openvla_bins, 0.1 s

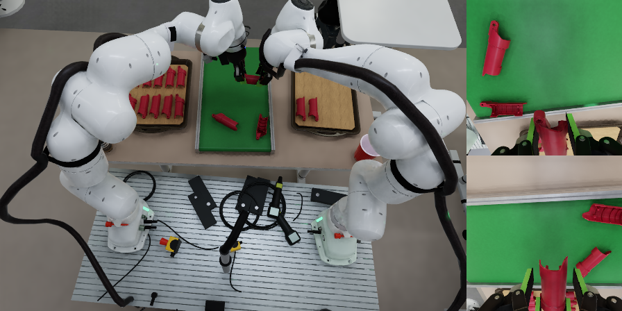R 100 -299 1126, -29 39 87, -4 91 -42, 57. L 38 -303 1123, 24 42 87, 4 -90 43, 40. Camera 1085, 1 -42 -91

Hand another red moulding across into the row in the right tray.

128 128 128 127 128 128 48 128 128 128 128 128 128 0
